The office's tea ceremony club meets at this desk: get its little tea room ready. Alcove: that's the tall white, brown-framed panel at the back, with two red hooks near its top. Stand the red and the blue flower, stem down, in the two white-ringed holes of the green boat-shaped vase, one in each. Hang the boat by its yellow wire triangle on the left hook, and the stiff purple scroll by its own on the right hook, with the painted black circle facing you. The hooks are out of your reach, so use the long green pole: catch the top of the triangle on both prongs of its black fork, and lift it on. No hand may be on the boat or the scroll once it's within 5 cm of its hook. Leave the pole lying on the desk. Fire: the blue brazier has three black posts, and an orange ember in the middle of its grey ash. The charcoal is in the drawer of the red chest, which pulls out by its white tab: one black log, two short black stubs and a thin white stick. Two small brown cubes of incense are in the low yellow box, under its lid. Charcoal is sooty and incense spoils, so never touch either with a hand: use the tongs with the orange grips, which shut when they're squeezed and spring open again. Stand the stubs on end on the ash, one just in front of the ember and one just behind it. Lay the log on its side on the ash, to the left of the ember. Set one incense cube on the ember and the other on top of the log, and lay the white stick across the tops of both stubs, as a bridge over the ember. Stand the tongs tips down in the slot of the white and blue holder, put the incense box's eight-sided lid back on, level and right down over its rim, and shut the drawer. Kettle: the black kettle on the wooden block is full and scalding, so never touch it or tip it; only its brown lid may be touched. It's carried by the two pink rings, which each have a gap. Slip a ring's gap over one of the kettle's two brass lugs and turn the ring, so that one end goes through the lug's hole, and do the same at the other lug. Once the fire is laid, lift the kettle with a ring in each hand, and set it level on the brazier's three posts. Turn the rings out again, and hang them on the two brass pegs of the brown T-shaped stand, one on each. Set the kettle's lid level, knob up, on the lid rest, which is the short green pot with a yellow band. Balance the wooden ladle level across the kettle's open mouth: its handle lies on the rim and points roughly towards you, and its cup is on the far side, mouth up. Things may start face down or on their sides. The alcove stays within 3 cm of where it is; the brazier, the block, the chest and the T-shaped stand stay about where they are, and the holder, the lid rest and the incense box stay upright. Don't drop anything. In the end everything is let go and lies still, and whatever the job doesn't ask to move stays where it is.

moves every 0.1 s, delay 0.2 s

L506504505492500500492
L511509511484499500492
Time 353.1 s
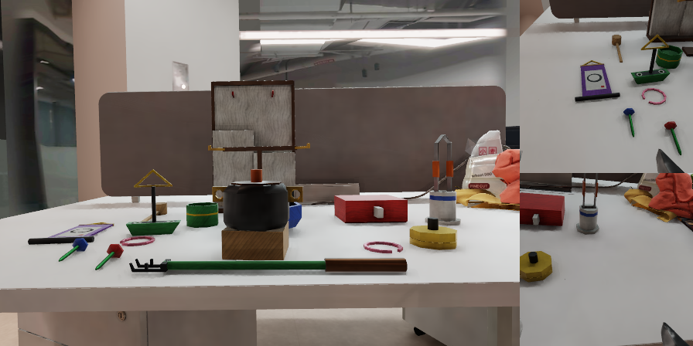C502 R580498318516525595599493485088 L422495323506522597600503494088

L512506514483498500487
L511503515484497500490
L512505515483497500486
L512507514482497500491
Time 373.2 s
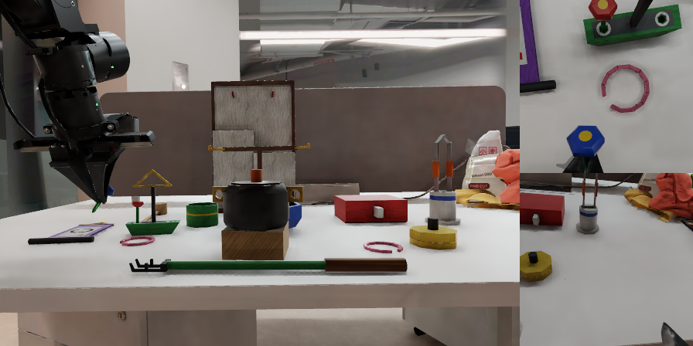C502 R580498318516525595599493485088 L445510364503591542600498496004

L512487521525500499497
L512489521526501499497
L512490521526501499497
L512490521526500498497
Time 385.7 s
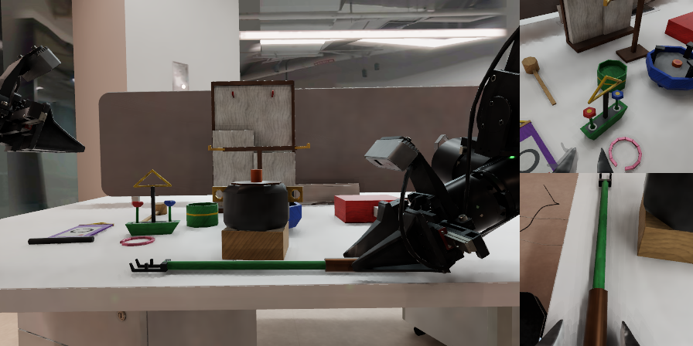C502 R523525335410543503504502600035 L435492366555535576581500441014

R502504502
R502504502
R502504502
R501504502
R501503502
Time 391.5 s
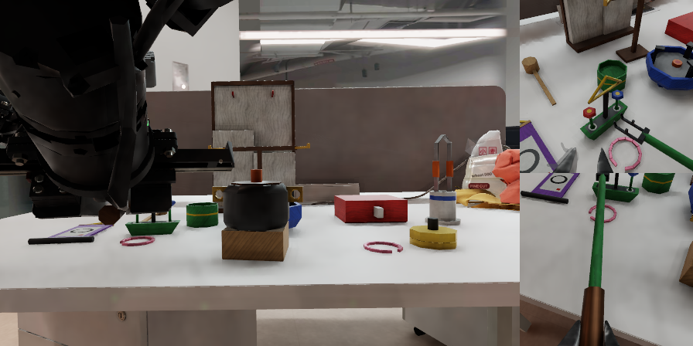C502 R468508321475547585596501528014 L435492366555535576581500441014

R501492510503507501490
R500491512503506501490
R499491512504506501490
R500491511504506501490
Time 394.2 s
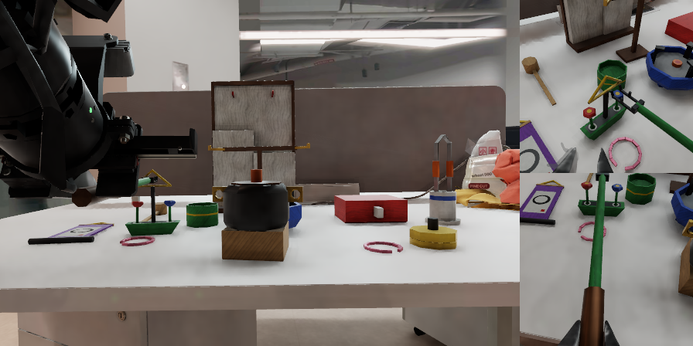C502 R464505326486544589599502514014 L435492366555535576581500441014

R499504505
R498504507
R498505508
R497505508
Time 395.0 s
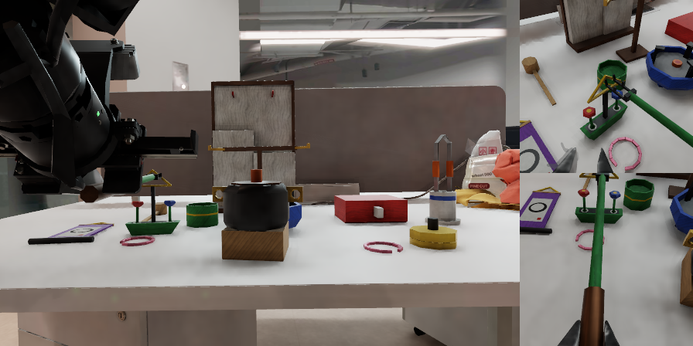C502 R464505331487543589599502513014 L435492366555535576581500441014

R497505505
R497505501
R497505500
R497505500
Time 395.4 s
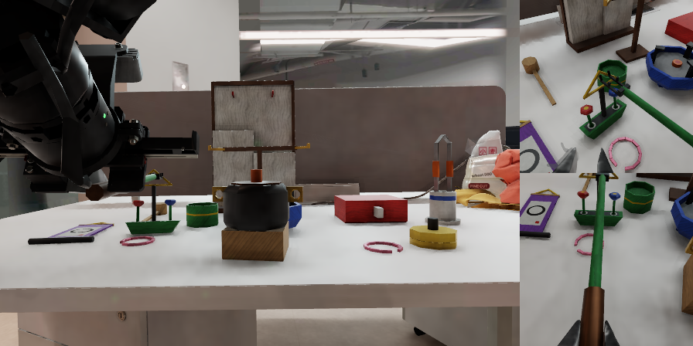C502 R463505333488543589599502513014 L435492366555535576581500441014

R497505500
R497505500
R498503500
hold
hold
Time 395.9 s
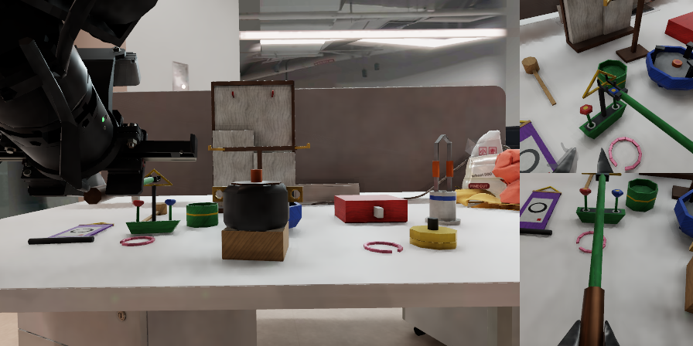C502 R463505333487544589599502514014 L435492366555535576581500441014

hold
hold
hold
hold
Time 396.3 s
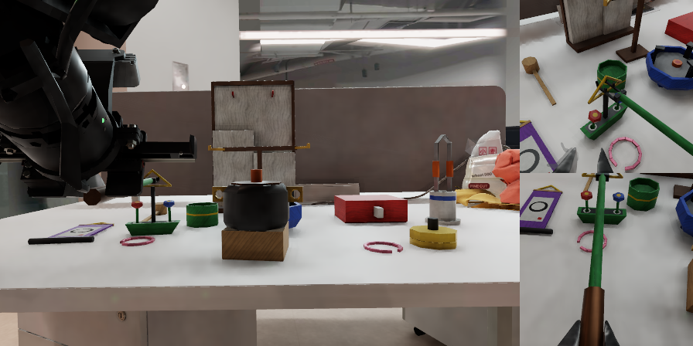C502 R463506333486544589599502514014 L435492366555535576581500441014

hold
R500496500
R500492500
R501489500
R501486499
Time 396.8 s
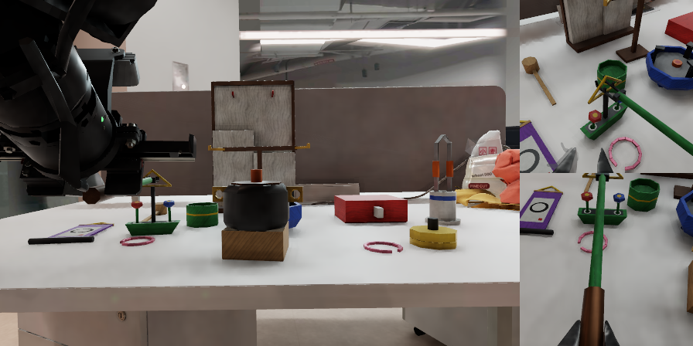C502 R462505333486544589599502514014 L435492366555535576581500441014

R502479500
R502475500
R505470501
R508470501
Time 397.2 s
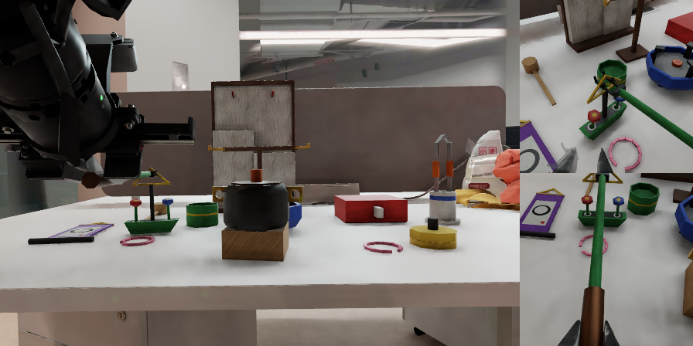C502 R462501333486545588599501515014 L435492366555535576581500441014

R511471502
R514472502501502500490
R517469504
R519465505502502500490
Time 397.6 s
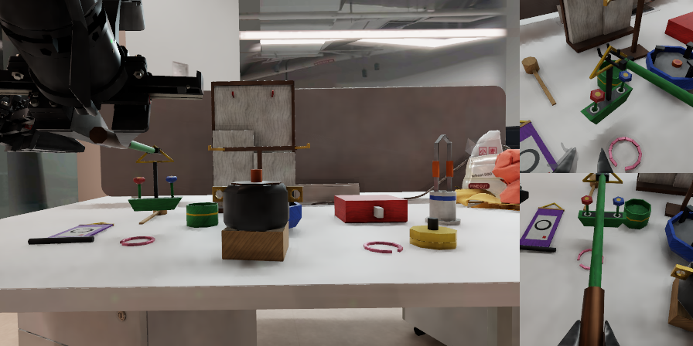C502 R465492333486545588599502515014 L435492366555535576581500441014

R522460509503503500490
R525457513503503500490
R526457517503503500490
R526457520503503500490
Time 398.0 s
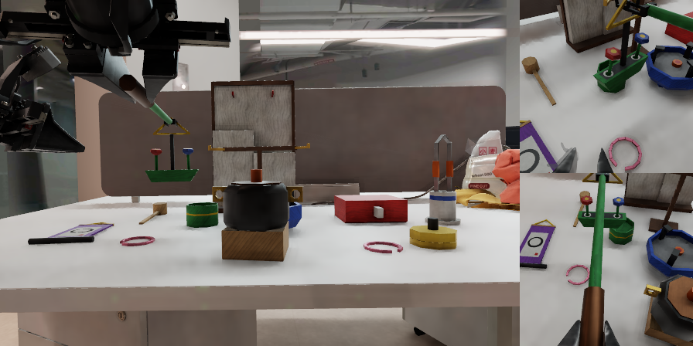C502 R471480335488544589599501513014 L435492366555535576581500441014

R524461525503503500490
R522464528503503500490
R518472531503503500490
R514477531503503500490
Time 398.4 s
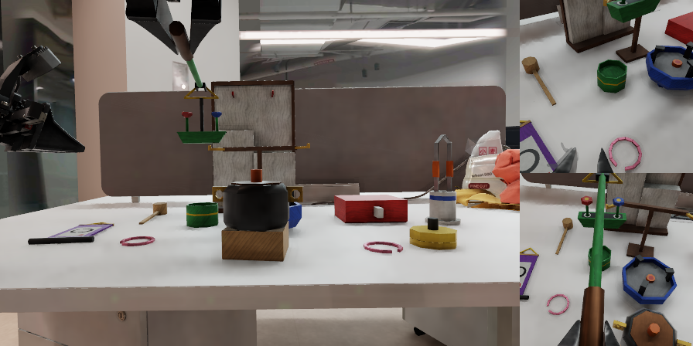C502 R480465345491541591600502509014 L435492366555535576581500441014

R510483525
R506491527502501500490
R504494532502501500490
R502494529
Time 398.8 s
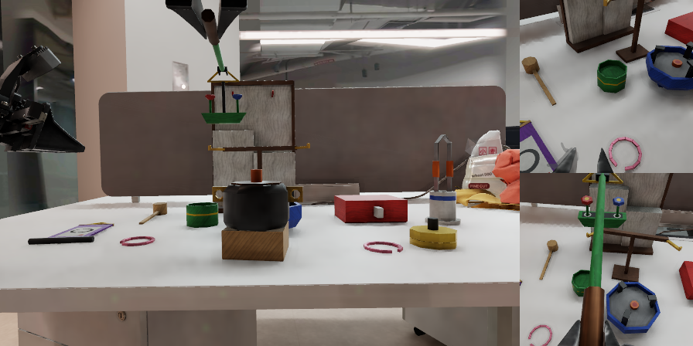C502 R486458356495538592600501505014 L435492366555535576581500441014

R501497530503502501490
R498500532503502501490
R497501524
R496502520
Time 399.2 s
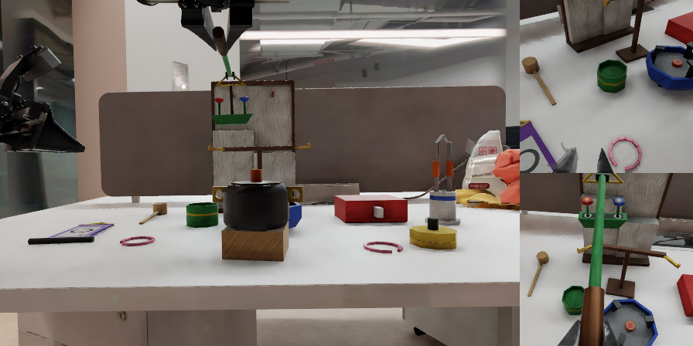C502 R487458368497537593600500503014 L435492366555535576581500441014

R495500519503501502490
R496500514503501502490
R498500512
R497496512502500502490
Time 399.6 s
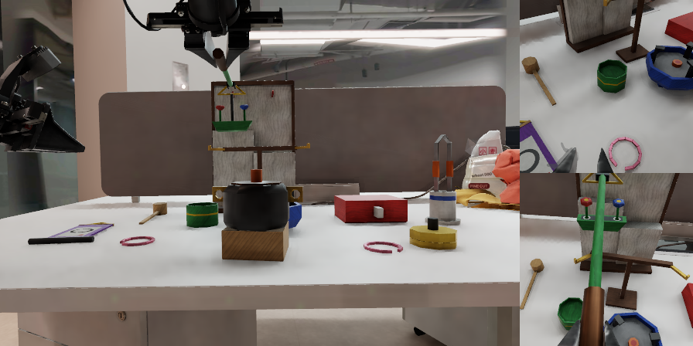C502 R486461376499537593600500502014 L435492366555535576581500441014

R497496512502500502490
R499496510
R499495509
R499494507
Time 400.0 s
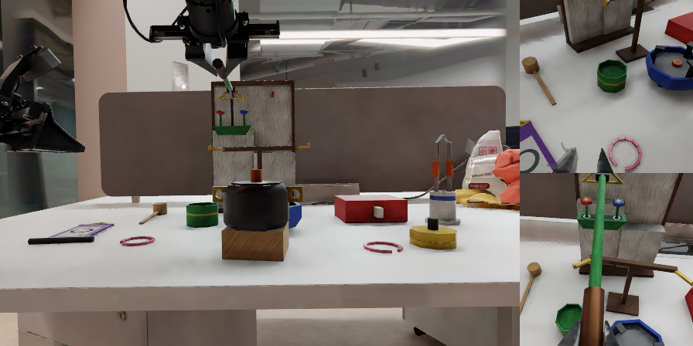C502 R486463380499536593600500501014 L435492366555535576581500441014

R499494507
R499495508
R500496508
R500496504
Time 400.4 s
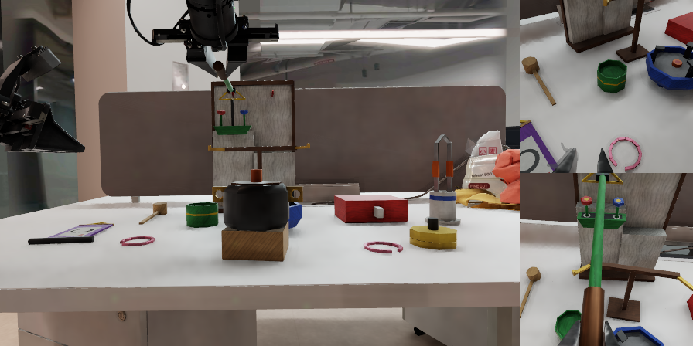C502 R485462383499536593600500501014 L435492366555535576581500441014

R500496501
R499495500
R499495500
R499495500
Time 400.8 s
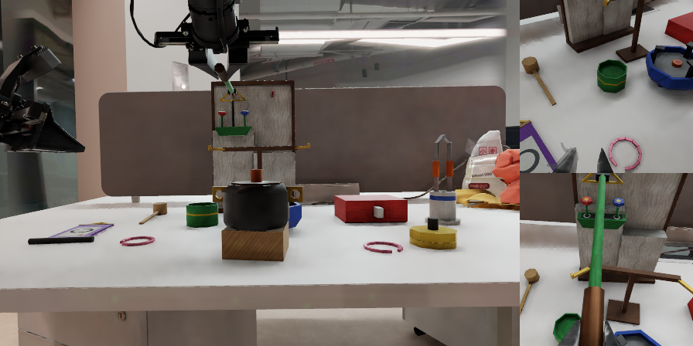C502 R486463385499536593600500501014 L435492366555535576581500441014

R499496500
R499496500
R499497500
R499498500
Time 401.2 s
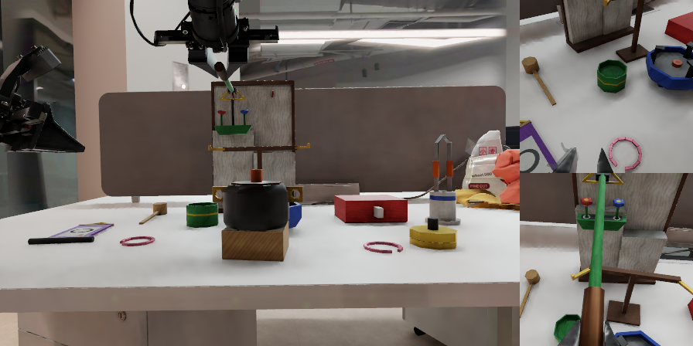C502 R486462385499536593600501501014 L435492366555535576581500441014

hold
hold
hold
hold
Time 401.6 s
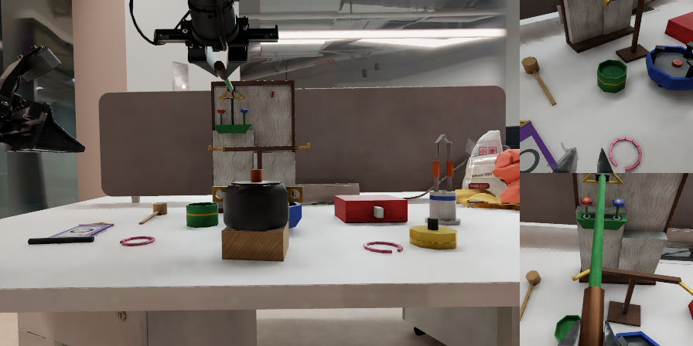C502 R485462385499535594600501501014 L435492366555535576581500441014

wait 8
R500499501
R500499502
R500500502
R500501502
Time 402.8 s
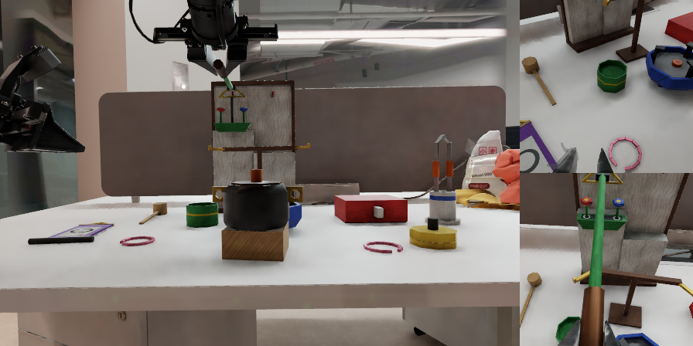C502 R485461385498535594600502501014 L435492366555535576581500441014

R501501503
R501501504
R502502505
R502503506
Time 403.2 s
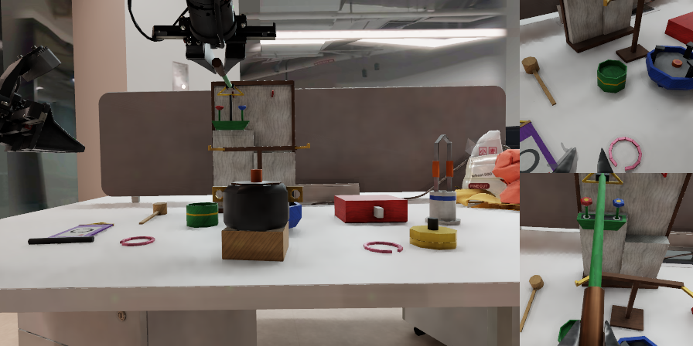C502 R485460386498534594600502501014 L435492366555535576581500441014

R502503506
R502502505
R501502505
R501502505
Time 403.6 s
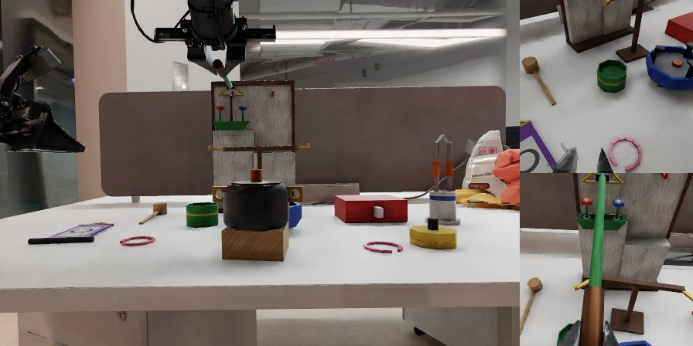C502 R485460388498534594600502501014 L435492366555535576581500441014

R502503504
R502503504
R502502504
R501502503
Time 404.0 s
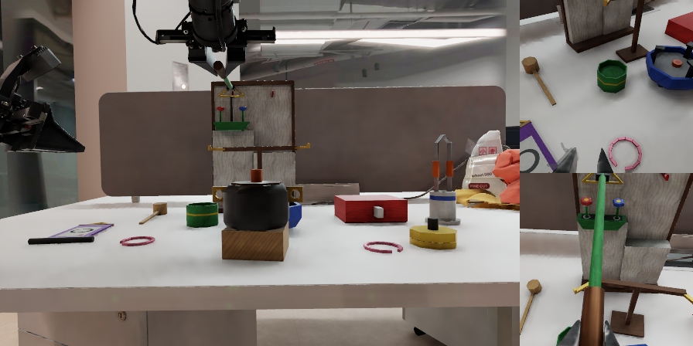C502 R485460390498534594600502501014 L435492366555535576581500441014

R501502503
R501503503
R502504503
R502504503
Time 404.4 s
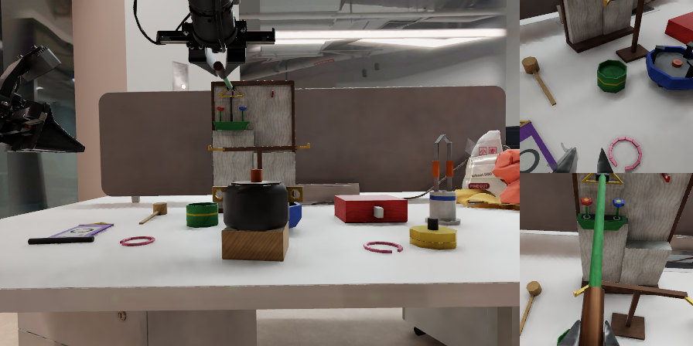C502 R484460391498534594600502501014 L435492366555535576581500441014

R502504503
R502504503
R501504503
R501503503
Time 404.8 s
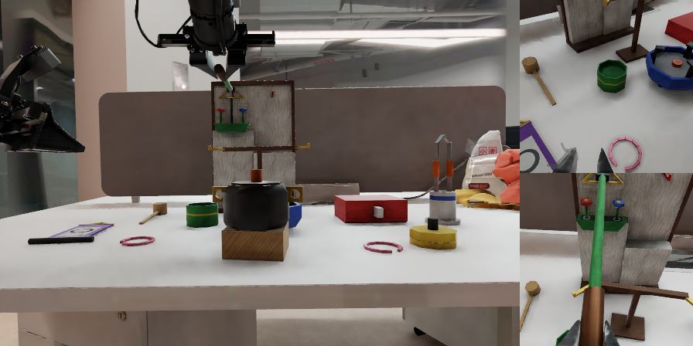C502 R485461392498535594600502501014 L435492366555535576581500441014

R501503504
R502503504
R502503504
R501502505
